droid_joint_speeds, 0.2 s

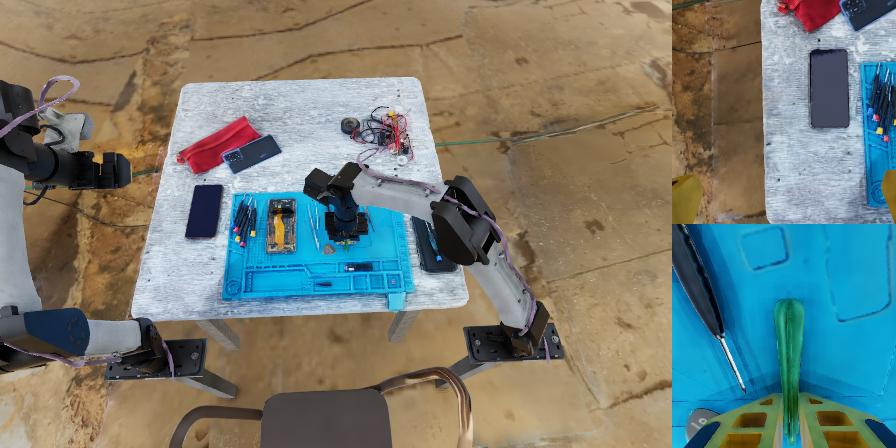R joints 53 136 113 -67 -1 53, 270 -35 17, -2 -1 -100, 0 -100 1, 8. L joints 12 76 97 -83 7 11, 274 439 311, 49 -2 -87, -1 -100 2, 94. Camera -170 13 876, 49 -3 -87, -5 -100 0

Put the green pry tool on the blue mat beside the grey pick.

[0.00, 0.00, 0.00, -0.01, 0.00, 0.00, 0.96, 0.00, 0.00, 0.00, 0.00, 0.00, 0.00, 0.00]
